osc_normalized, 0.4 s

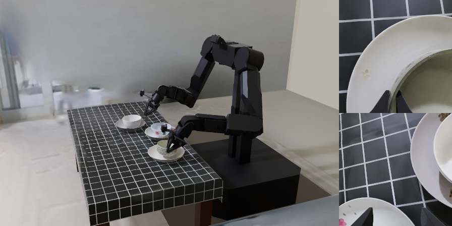R 484 -105 126, 63 10 -77, -16 -95 -26, 42. L 484 279 65, 57 -9 -82, -9 -99 4, 6. Camera 996 1682 808, -33 -88 -34, -94 35 0

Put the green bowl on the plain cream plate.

[-0.271, -0.025, -0.056, 0.137, -0.027, -0.096, 0.13, 0.012, -0.004, -0.039, 0.001, -0.007, -0.009, 0.95]
